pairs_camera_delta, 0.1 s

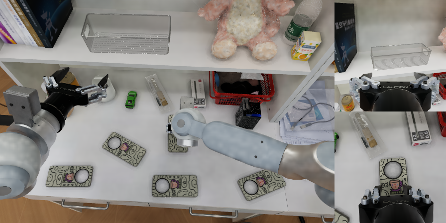R 41 74 962, -7 13 99, 99 10 5, 52. L -196 -99 608, 19 -62 76, 98 18 -10, 101. Camera 922, 0 -48 -88

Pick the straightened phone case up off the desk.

R: position x=+0 y=+14 z=-11 rotation rx=+1.2 ry=+2.1 rz=-0.6 grip=+41 | L: position x=+0 y=+0 z=+0 rotation rx=+0.0 ry=-0.1 rz=+0.0
